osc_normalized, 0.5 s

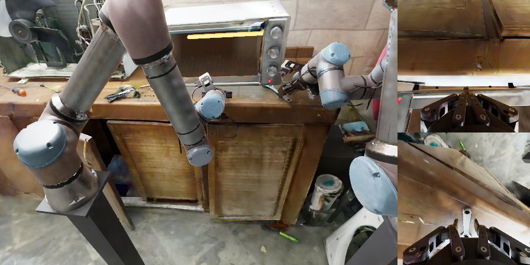R 563 -209 22, 53 32 -79, -51 86 0, 46. L 534 80 40, 93 3 -37, -3 100 1, 0. Camera -355 -16 577, 74 17 -65, 16 -98 -7

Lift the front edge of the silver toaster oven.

[0.000, 0.003, -0.031, 0.000, 0.000, 0.000, -0.05, 0.001, 0.001, -0.002, 0.000, 0.000, 0.000, 1.00]
